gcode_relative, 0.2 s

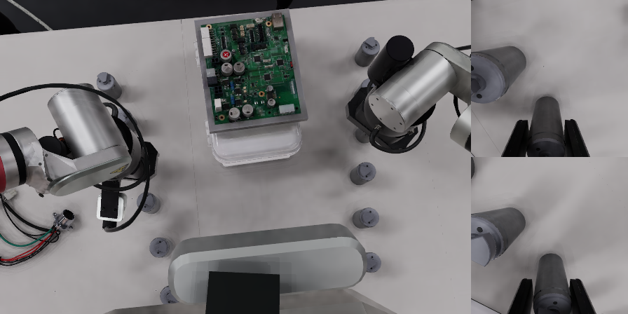R 324 -272 54, 0 0 -100, -72 -69 0, 34. L 304 162 52, 0 0 -100, 21 98 0, 34. Camera 134 -9 944, 18 -2 -98, -10 -99 0

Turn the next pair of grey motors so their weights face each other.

T1 G91 G1 X-0.2 Y-0.1 Z-1.3 A-0.1 B0.1 C22.5 S24.3
T2 G91 G1 X0.4 Y0.0 Z-1.0 A0.0 B0.2 C-18.4 S23.4
